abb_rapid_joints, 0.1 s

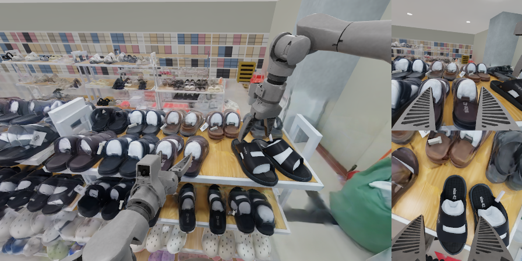R joints 35 -43 -102 -71 161 -79 -61, 436 -217 136, 12 4 -99, 30 -96 -1, 119. L joints 111 32 15 -152 -22 19 27, 331 99 127, 96 -21 -17, -20 -98 9, 105. Base. Camera -100 26 515, 84 0 -55, 0 -100 0
T_ROB_R: MoveAbsJ [34.6,-42.8,-102.1,-71.0,161.4,-78.5,-61.1], vmax, fine, tool0;
T_ROB_R: g_MoveTo 118.8;
T_ROB_L: MoveAbsJ [111.2,32.4,14.9,-152.0,-22.4,19.0,26.6], vmax, fine, tool0;
T_ROB_L: g_MoveTo 104.9;
Set_base [0.0,0.0,0.0];

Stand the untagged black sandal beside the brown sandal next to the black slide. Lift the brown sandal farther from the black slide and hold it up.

T_ROB_L: MoveAbsJ [105.8,32.3,18.3,-148.5,-20.6,19.5,25.8], vmax, fine, tool0;
T_ROB_L: g_MoveTo 105.4;
Set_base [-0.1,-0.1,0.0];
